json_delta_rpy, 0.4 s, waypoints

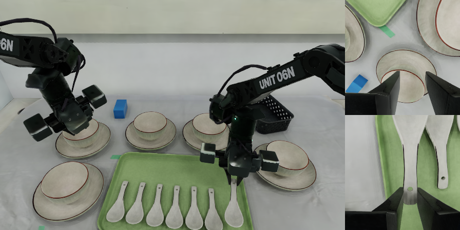R 289 -130 57, -25 3 -97, 19 98 -2, 16. L 374 288 159, 26 -2 -97, -64 74 -19, 31. Camera -104 24 552, 81 1 -59, 2 -100 0

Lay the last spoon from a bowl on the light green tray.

{"right": {"position": {"x": -2.0, "y": 4.5, "z": -5.3}, "rotation": {"roll": 1.5, "pitch": -0.2, "yaw": 7.6}, "grip": 0.00}, "left": {"position": {"x": 0.1, "y": 0.0, "z": 0.1}, "rotation": {"roll": 0.0, "pitch": -0.1, "yaw": 0.0}, "grip": 0.38}}
